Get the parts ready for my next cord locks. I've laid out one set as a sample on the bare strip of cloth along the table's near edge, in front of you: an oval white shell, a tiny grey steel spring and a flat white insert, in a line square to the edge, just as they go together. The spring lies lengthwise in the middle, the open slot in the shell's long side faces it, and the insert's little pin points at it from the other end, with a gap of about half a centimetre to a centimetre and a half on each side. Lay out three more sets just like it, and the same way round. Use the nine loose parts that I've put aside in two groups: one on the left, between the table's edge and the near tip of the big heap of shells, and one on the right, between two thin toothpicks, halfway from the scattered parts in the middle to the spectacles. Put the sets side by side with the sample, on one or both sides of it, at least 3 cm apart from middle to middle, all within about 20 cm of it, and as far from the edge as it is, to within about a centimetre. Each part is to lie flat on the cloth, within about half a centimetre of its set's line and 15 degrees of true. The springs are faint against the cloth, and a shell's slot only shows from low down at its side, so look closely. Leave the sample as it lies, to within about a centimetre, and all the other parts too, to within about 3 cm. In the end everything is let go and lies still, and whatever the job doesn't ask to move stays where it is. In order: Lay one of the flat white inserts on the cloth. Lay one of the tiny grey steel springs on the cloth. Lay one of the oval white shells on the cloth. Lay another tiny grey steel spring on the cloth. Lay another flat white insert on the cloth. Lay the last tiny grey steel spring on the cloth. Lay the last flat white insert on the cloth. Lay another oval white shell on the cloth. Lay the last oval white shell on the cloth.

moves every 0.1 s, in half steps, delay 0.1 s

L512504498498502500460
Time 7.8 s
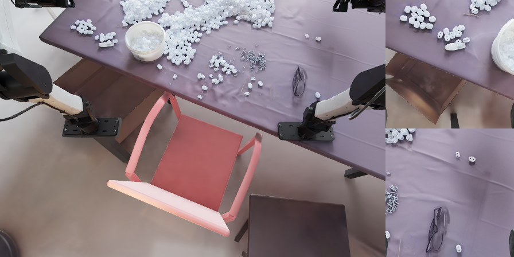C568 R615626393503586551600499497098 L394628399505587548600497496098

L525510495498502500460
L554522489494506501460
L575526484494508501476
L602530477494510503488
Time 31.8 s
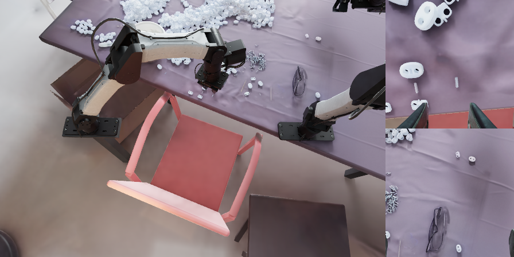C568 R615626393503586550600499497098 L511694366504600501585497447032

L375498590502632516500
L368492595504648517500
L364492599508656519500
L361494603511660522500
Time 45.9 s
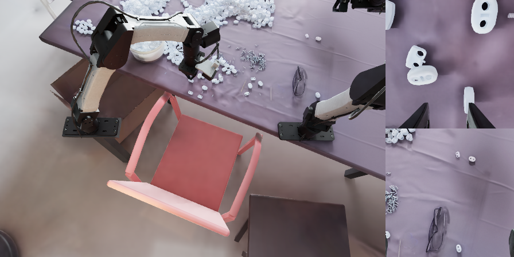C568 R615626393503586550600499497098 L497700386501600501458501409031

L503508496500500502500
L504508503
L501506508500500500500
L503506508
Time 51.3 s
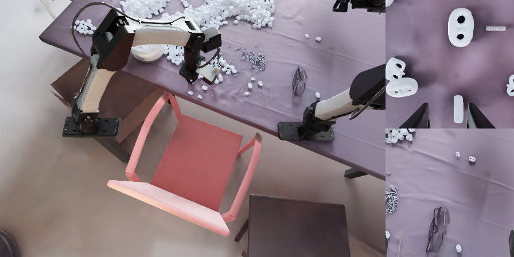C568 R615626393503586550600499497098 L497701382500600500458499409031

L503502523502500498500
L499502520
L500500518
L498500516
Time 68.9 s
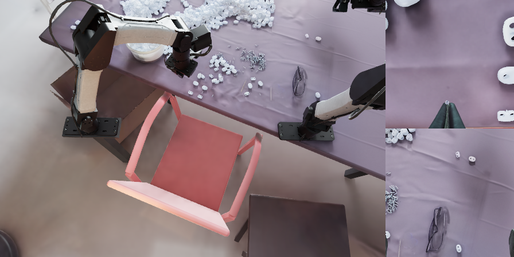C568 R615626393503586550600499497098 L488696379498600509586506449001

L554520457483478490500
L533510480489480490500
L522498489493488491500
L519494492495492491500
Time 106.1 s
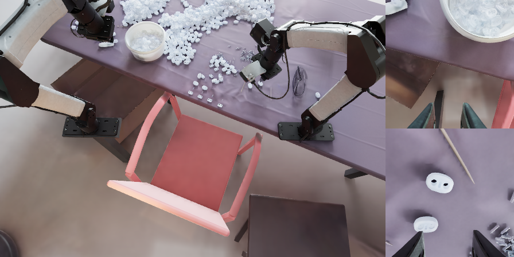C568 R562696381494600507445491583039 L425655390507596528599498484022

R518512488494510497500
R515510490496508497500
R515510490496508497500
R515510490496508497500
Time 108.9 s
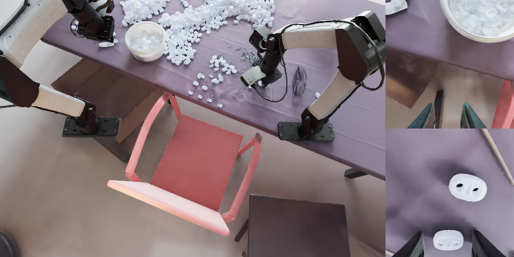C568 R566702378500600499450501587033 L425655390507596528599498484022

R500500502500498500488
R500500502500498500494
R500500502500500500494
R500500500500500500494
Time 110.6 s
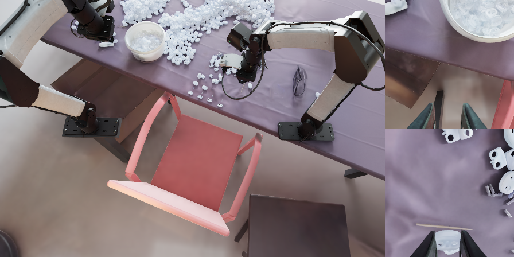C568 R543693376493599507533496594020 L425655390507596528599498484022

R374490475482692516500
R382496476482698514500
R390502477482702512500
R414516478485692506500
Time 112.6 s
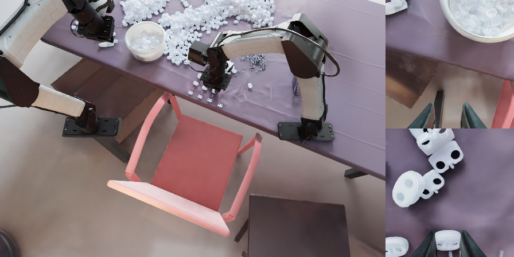C568 R519702369503600499588497453020 L425655390507596528599498484022

hold
R500498500500500500519
R500498500500500500519
R500498500500500500511
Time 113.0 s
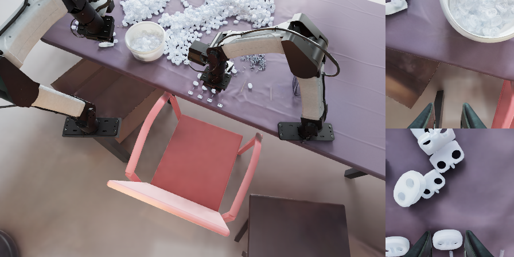C568 R519702369503600499588497453033 L425655390507596528599498484022

hold
R496480503503500506500
R491462507507500511500
R491444507508498515500
R489426509511496520500
R506430513512474518500
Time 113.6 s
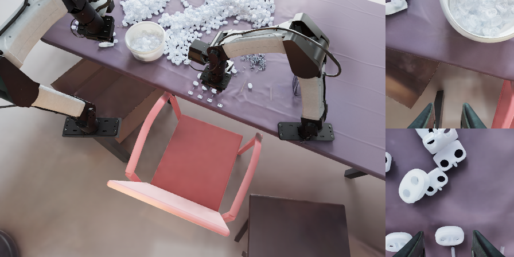C568 R518700369501600500588500453038 L425655390507596528599498484022

R528448514511450510500
R561472514512410500500
R586488520515378492500
R601490526519354490500
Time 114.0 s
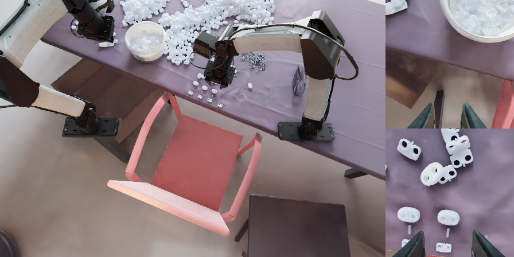C568 R521693370495600504597506476038 L425655390507596528599498484022

R607486528522340489500
R611486529524332487500
R611488529524326487500
R606492524524320485500
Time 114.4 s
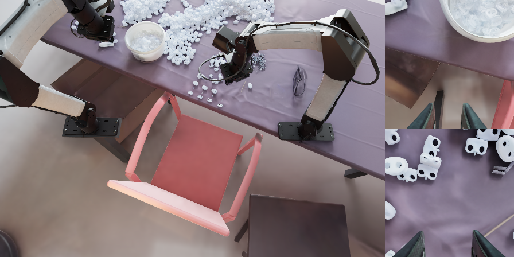C568 R536693374494600507589502545038 L425655390507596528599498484022

R602494522524316485500
R585508511516318484500
R574524504511322481500
R553534495502352482500
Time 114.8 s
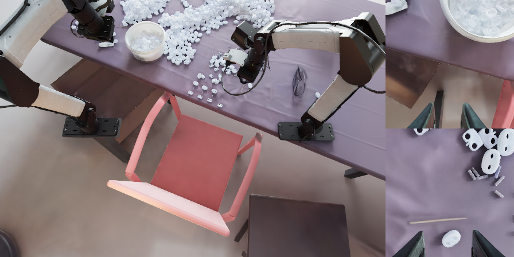C568 R549693378493599510536493593038 L425655390507596528599498484022

R538538487496382485500
R524528489495424491500
R518522486493456493500
R516516488494478497500
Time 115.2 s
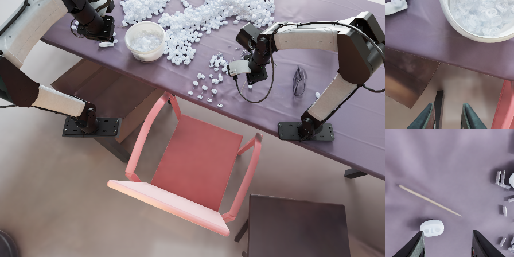C568 R553696378495600507482492598038 L425655390507596528599498484022

R514512488494488497500
R514512488494494499500
R514512488494496499500
R512510489
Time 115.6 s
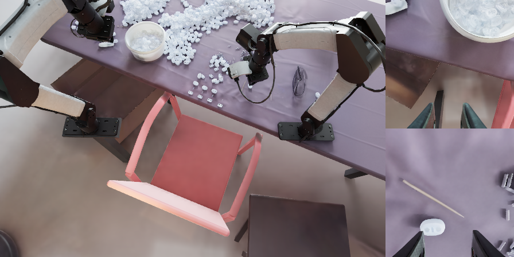C568 R554697378496600506476493597038 L425655390507596528599498484022

R503504492
R501502496
hold
hold
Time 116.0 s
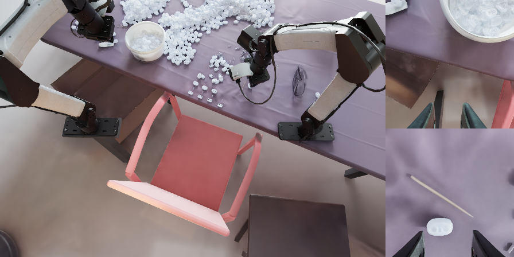C568 R555698377496600504475495597038 L425655390507596528599498484022

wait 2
R502506500498500498500
R504514499497500496500
R505520495493500493500
R507526493493500491500
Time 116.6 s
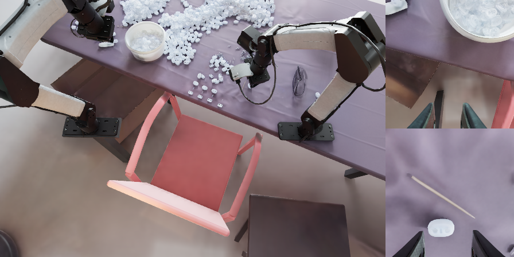C568 R555699376497600503475496597038 L425655390507596528599498484022

R505520495495500493500
R504514497497500496500
R502508498
R502506498
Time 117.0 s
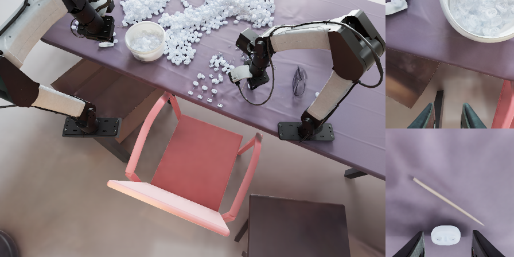C568 R555701376499600500475499597038 L425655390507596528599498484022

R502506498
R502506498
R502504498
hold
hold
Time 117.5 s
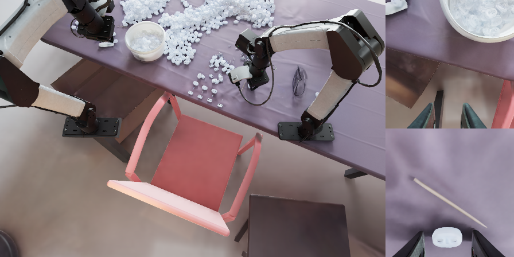C568 R556702376500600500475500597038 L425655390507596528599498484022

hold
R500500500500500498475
R500500500500500498475
R500500500500500500488
R502500502500500500494
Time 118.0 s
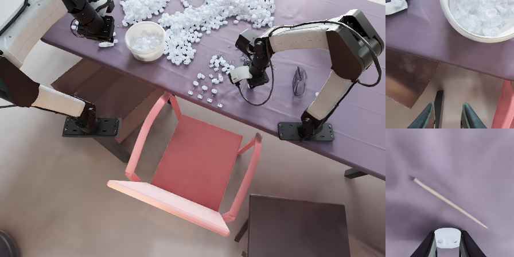C568 R556702375500600499475501597020 L425655390507596528599498484022

R500500502500500500494
R500500500500500500494
R495482507507500505504
R490462513513500510500
R484446516518502517500
R479430519523504521500
R473438508516528518500
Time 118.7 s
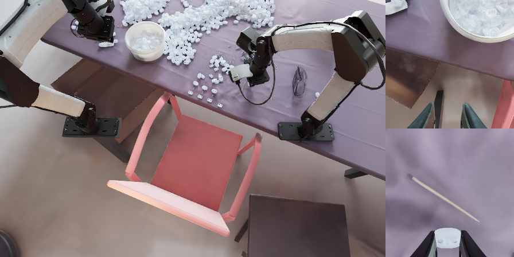C568 R555699377496600504475496597020 L425655390507596528599498484022

R466454495506550515500
R450468485496588514500
R432470483494620517500
R420474481489646519500
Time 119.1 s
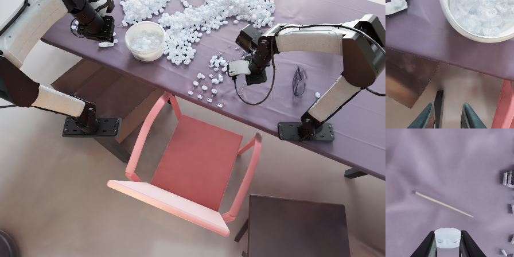C568 R550694374492599507499493600020 L425655390507596528599498484022

R419484475484660516500
R417486473482670516500
R415486471484674516500
R421490473484678514500
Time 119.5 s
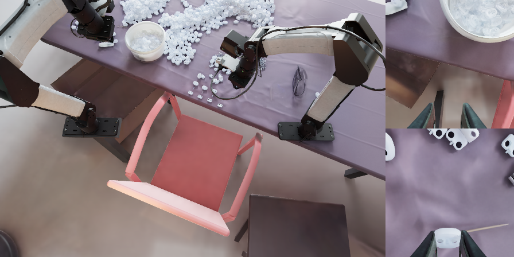C568 R538693369492599507564500577020 L425655390507596528599498484022

R427496474482680512500
R444510480483674506500
R460522483484666500500
R477526489488632496500
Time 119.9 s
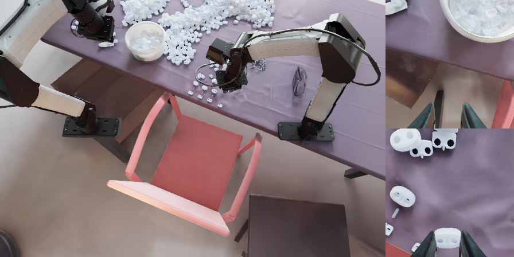C568 R530696365496600504600504508020 L425655390507596528599498484022

R489524494493600495500
R490514499497562496500
R490508501498536498500
R488498502500518502500
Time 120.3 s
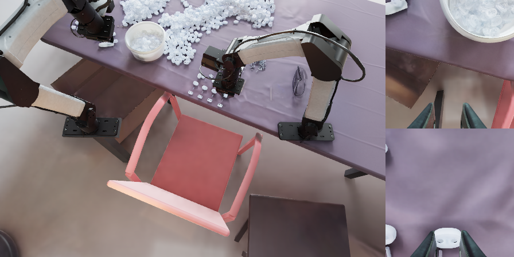C568 R530702363503600500592497462020 L425655390507596528599498484022

R486494502502510502500
R486494502502506502500
R486494502
R488494502
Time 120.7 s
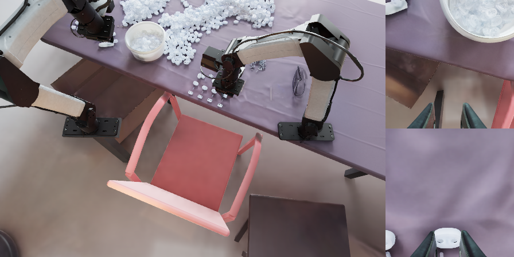C568 R530702363503600500590497457020 L425655390507596528599498484022

R488494502
R490494503
R492494503
R496496503
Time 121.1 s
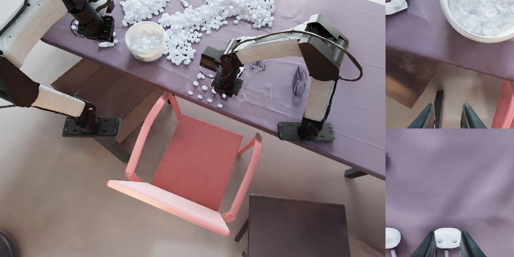C568 R528702363503600500590498456020 L425655390507596528599498484022

hold
hold
hold
R500498500500500500517
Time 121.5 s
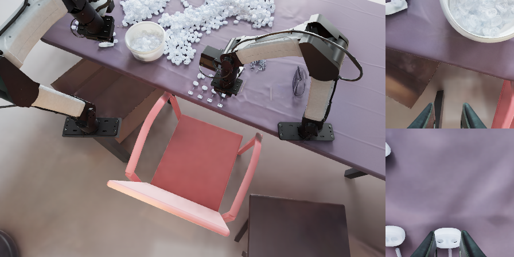C568 R528701363502600500590498456020 L425655390507596528599498484022

R500498500500500500517
R500498500500500500511
hold
R494480503503500506500
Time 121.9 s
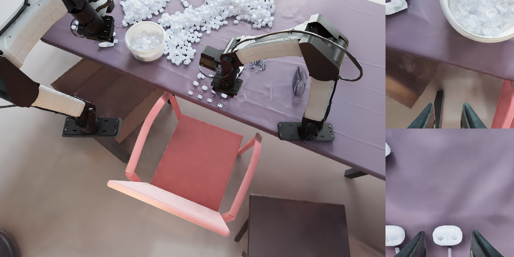C568 R528701363502600500590498456037 L425655390507596528599498484022

R489462507506500513500
R481444508508500515500
R475428509512500518500
R443418506516500502507
R419414505519500482507
R399408513524502483500
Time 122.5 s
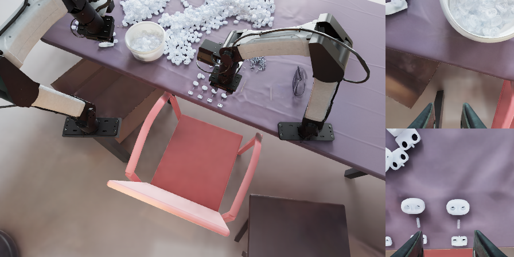C568 R523690363502600503590500457042 L425655390507596528599498484022

R409416520526504485500
R448442523523506493500
R473472525518506500500
R500496516510506497500
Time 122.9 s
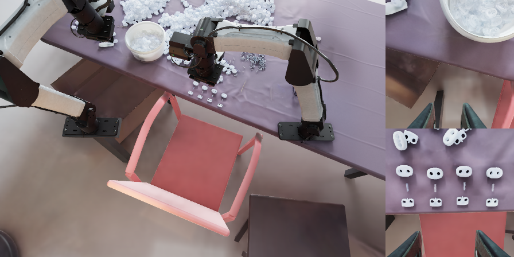C568 R509677363508599512591498458043 L425655390507596528599498484022

R506506513506504497500
R505506511
R505504509
R505504507
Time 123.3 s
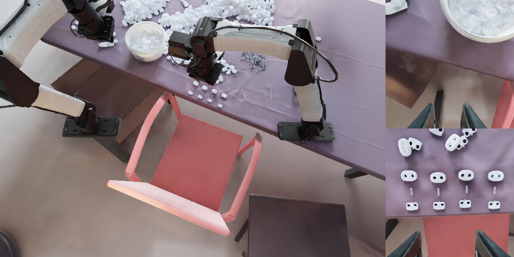C568 R509677364509599515590499456043 L425655390507596528599498484022

R505504505
R504506503
R504506501
R502506498
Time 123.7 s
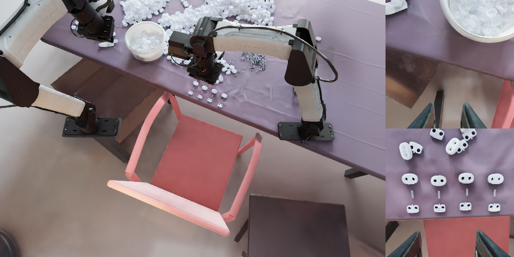C568 R509677365509598516590499456043 L425655390507596528599498484022

R502504498
hold
hold
hold
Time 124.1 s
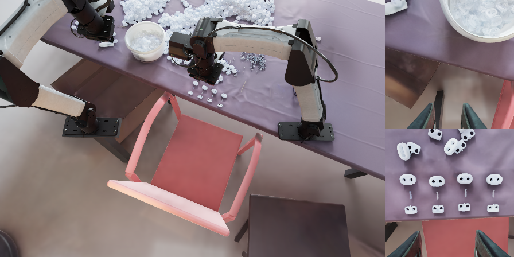C568 R509677365510598516590498456043 L425655390507596528599498484022

hold
hold
hold
hold
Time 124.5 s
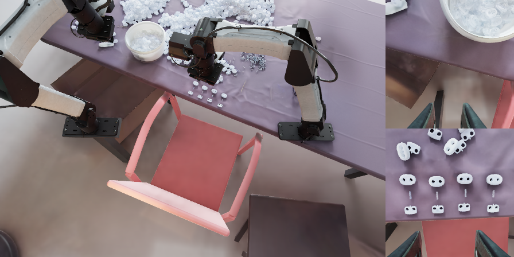C568 R509677365510598516590498456043 L425655390507596528599498484022

hold
hold
hold
hold
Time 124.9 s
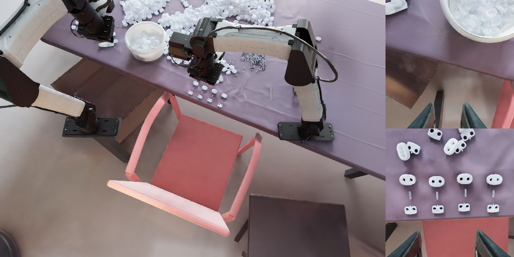C568 R509677365510598516590498456043 L425655390507596528599498484022

hold
hold
hold
hold
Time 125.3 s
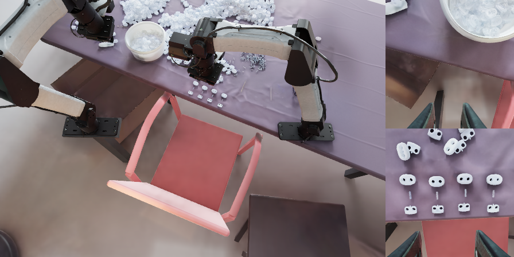C568 R509677365510598516590498456043 L425655390507596528599498484022

done
